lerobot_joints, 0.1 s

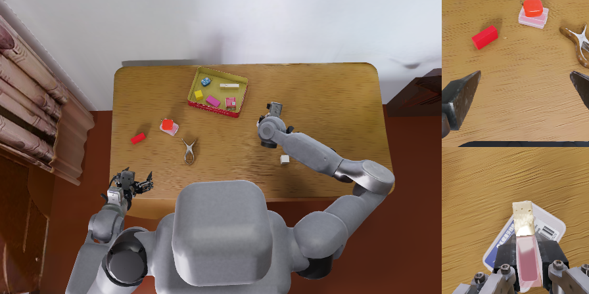R joints -16 44 -41 97 110 -15 67, 542 -217 56, 49 -12 -86, -23 -97 1, 19. L joints 122 -55 -53 -135 -34 25 3, 306 303 153, 75 -16 -64, -21 -98 0, 88. Camera -11 1 1405, 31 0 -95, -2 -100 0
{"right_j1.pos": -16.1, "right_j2.pos": 44.5, "right_j3.pos": -41.4, "right_j4.pos": 97.5, "right_j5.pos": 110.3, "right_j6.pos": -14.9, "right_j7.pos": 66.7, "right_grip.pos": 22, "left_j1.pos": 121.8, "left_j2.pos": -55.3, "left_j3.pos": -52.9, "left_j4.pos": -135.3, "left_j5.pos": -33.6, "left_j6.pos": 25.0, "left_j7.pos": 3.3, "left_grip.pos": 100}

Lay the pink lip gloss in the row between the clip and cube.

{"right_j1.pos": -15.7, "right_j2.pos": 44.2, "right_j3.pos": -41.1, "right_j4.pos": 98.7, "right_j5.pos": 111.2, "right_j6.pos": -15.2, "right_j7.pos": 68.0, "right_grip.pos": 0, "left_j1.pos": 121.8, "left_j2.pos": -55.3, "left_j3.pos": -52.9, "left_j4.pos": -135.3, "left_j5.pos": -33.6, "left_j6.pos": 25.0, "left_j7.pos": 3.3, "left_grip.pos": 100}
